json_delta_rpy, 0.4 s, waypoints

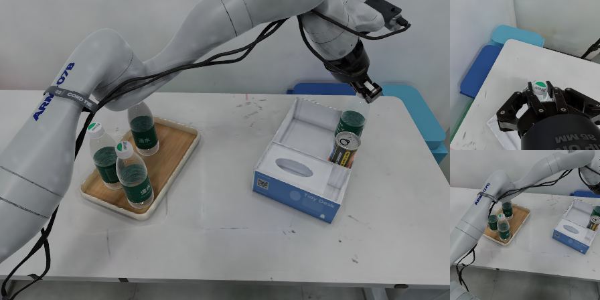R 761 -283 180, 46 -44 -77, -69 -72 0, 33. Camera 93 -205 635, 61 26 -75, 39 -92 1

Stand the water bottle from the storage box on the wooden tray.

{"arm": {"position": {"x": 0.6, "y": 1.3, "z": 70.9}, "rotation": {"roll": -0.1, "pitch": -0.1, "yaw": 0.1}, "grip": 0.00}}
